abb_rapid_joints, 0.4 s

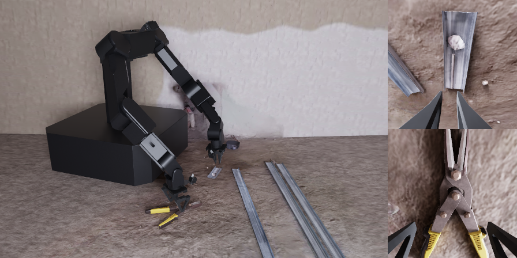R joints -38 40 82 -45 -42 29 29, 375 -375 42, 4 6 -100, 80 -60 0, 95. L joints 40 -5 -69 41 9 -41 -51, 430 67 61, 8 9 -99, -100 0 -8, 20. Camera 904 -1604 878, -32 88 -34, 94 34 0
T_ROB_R: MoveAbsJ [-37.6,40.1,82.3,-45.3,-42.5,29.3,29.3], vmax, fine, tool0;
T_ROB_R: g_MoveTo 94.6;
T_ROB_L: MoveAbsJ [39.9,-5.2,-68.9,41.0,9.0,-41.5,-51.3], vmax, fine, tool0;
T_ROB_L: g_MoveTo 19.9;

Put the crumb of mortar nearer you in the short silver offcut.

T_ROB_R: g_MoveTo 96.6;
T_ROB_L: MoveAbsJ [33.2,-11.4,-64.9,51.6,13.3,-39.4,-53.9], vmax, fine, tool0;
T_ROB_L: g_MoveTo 31.2;
